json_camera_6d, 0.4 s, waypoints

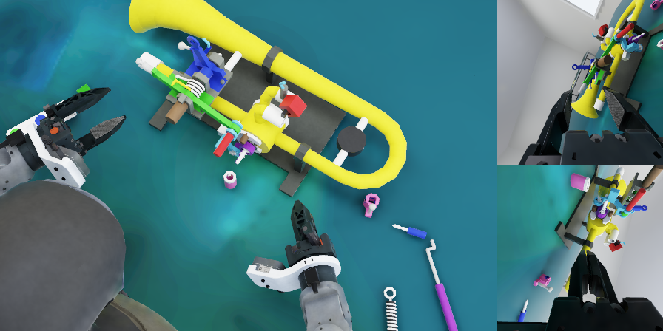R 72 61 911, -16 -78 60, -35 -52 -78, 0. L -187 -77 877, 84 -51 16, 26 65 71, 48. Camera 949, 0 -36 -93
{"right": {"position": [0.072, 0.061, 0.911], "rotation": [-0.922, 0.338, 0.188, -0.350, -0.524, -0.777], "gripper": 0.000}, "left": {"position": [-0.187, -0.077, 0.877], "rotation": [0.470, 0.560, -0.683, 0.262, 0.650, 0.713], "gripper": 0.048}}

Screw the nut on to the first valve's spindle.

{"right": {"position": [0.077, 0.067, 0.916], "rotation": [-0.928, 0.326, 0.180, -0.341, -0.552, -0.761], "gripper": 0.000}, "left": {"position": [-0.179, -0.076, 0.879], "rotation": [0.422, 0.272, -0.865, 0.387, 0.808, 0.443], "gripper": 0.048}}
